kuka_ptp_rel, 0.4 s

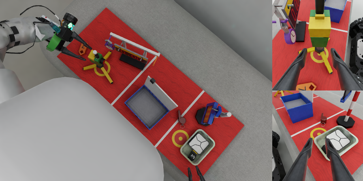R joints -4 -76 50 8 34 24 -50, 187 -252 105, 54 79 -30, 82 -57 -1, 23. L joints -58 80 -94 16 -25 -42 -50, 217 267 135, 26 -84 -48, -96 -29 0, 41. Camera 168 -14 795, 11 11 -99, 69 -72 0

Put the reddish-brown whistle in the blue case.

R: PTP_REL {A1 -14.79, A2 14.10, A3 0.47, A4 -8.38, A5 8.60, A6 -7.41, A7 47.95}
R: GRIP(39.4)
L: PTP_REL {A1 -0.05, A2 0.06, A3 0.00, A4 0.00, A5 0.00, A6 -0.06, A7 -0.02}
L: GRIP(41.2)
